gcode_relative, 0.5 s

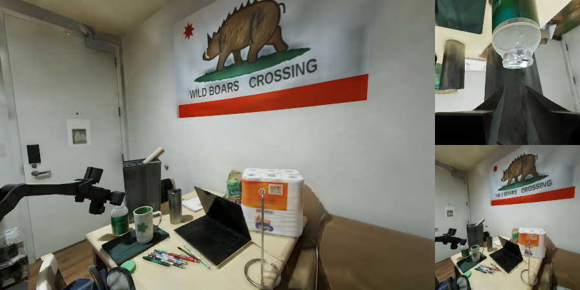R 529 343 204, 75 40 -52, -43 90 7, 29. Camera 233 -622 558, 74 66 -10, 67 -75 -1

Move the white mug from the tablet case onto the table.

G91 G1 X-5.7 Y-28.9 Z29.5 A8.8 B11.6 C-6.5 S40.1
